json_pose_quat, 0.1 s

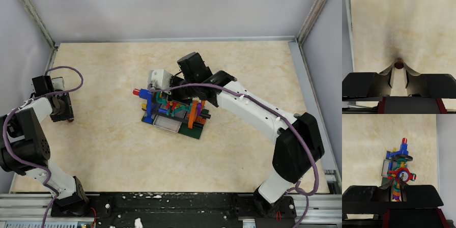R 323 -8 187, 31 64 -70, 95 -14 29, 14. L 345 415 27, 49 11 -87, 23 -97 1, 25. Camera -167 -35 953, 49 4 -87, 1 -100 -4
{"right": {"position": [0.323, -0.008, 0.187], "rotation": [0.132, -0.661, -0.643, -0.365], "gripper": 0.014}, "left": {"position": [0.345, 0.415, 0.027], "rotation": [0.027, -0.959, -0.113, -0.258], "gripper": 0.025}}

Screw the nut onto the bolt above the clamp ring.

{"right": {"position": [0.327, -0.011, 0.188], "rotation": [0.082, -0.632, -0.661, -0.395]}, "left": {"gripper": 0.000}}
